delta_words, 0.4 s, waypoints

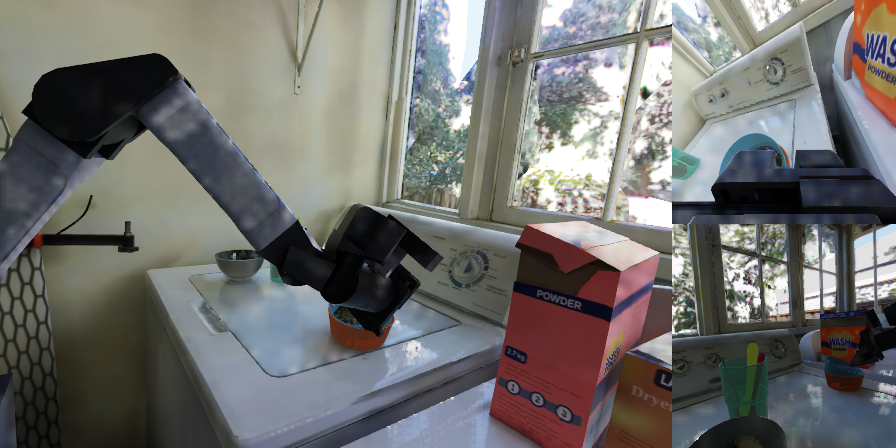R 96 233 554, 56 36 75, 62 42 -66, 1. Camera 293, 1 15 99, 100 -8 0

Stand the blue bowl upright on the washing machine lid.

R left 1 up 47 tipnear 13 tipleft 4 close 1
